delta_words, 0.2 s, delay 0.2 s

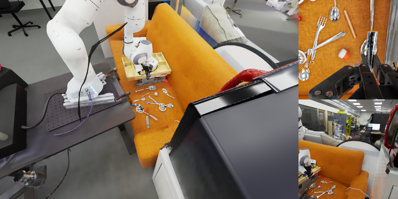R -11 829 833, 2 100 2, -22 -2 97, 14. Camera 1038, 0 81 58, 100 0 0

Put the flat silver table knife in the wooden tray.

R left 30 up 12 away 54 tipnear 2 cw 3 tipleft 1 close 13
